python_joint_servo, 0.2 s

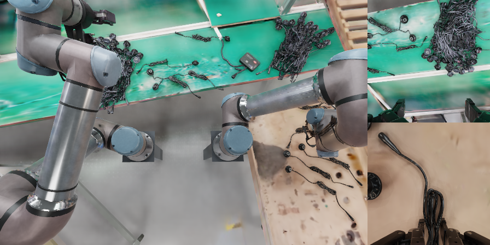R joints -3 -55 121 -155 -90 -14, 111 -733 -105, 1 1 -100, 98 21 1, 25. L joints 71 -127 111 -104 -81 -16, 373 287 443, 53 -1 -85, -1 100 -2, 88. Camera -108 0 986, 23 -1 -97, -1 -100 0
right.servo_j([-0.050, -0.965, 2.119, -2.707, -1.567, -0.249])
right.gripper.move(0.025)
left.servo_j([1.246, -2.224, 1.938, -1.807, -1.417, -0.284])
left.gripper.move(0.088)

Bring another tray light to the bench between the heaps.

right.servo_j([-0.050, -1.025, 2.120, -2.650, -1.567, -0.249])
right.gripper.move(0.000)
